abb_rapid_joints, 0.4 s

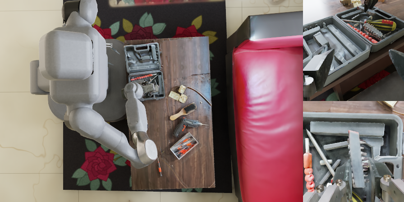R joints -6 57 -91 107 110 6 59, 278 -73 49, 30 8 -95, 25 -97 0, 25. L joints 54 -43 95 -94 -3 -35 -80, 66 101 115, 78 -47 -41, -52 -85 0, 72. Camera 327 -140 1992, -3 0 -100, 100 -1 -3
T_ROB_R: MoveAbsJ [-6.4,56.8,-91.0,106.6,109.6,5.9,58.7], vmax, fine, tool0;
T_ROB_R: g_MoveTo 25.2;
T_ROB_L: MoveAbsJ [53.9,-43.1,94.8,-94.0,-3.2,-35.0,-80.5], vmax, fine, tool0;
T_ROB_L: g_MoveTo 72.2;

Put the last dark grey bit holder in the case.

T_ROB_R: MoveAbsJ [-7.9,58.1,-91.3,103.3,109.0,6.3,57.0], vmax, fine, tool0;
T_ROB_R: g_MoveTo 0.0;
T_ROB_L: g_MoveTo 71.3;
